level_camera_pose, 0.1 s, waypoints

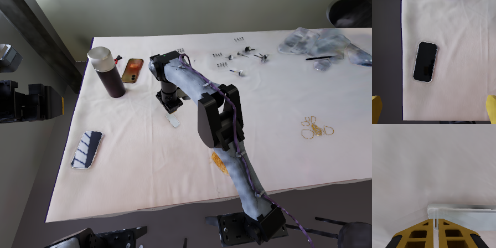R -39 553 394, -1 100 0, 59 1 -80, 0. L -303 273 184, -6 90 44, 99 0 13, 93. Camera 584, 5 86 51, 100 -6 0
R490638348499600500559501420000 L424568296494590544599500513093

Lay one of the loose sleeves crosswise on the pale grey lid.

R490638348500600500559500419000
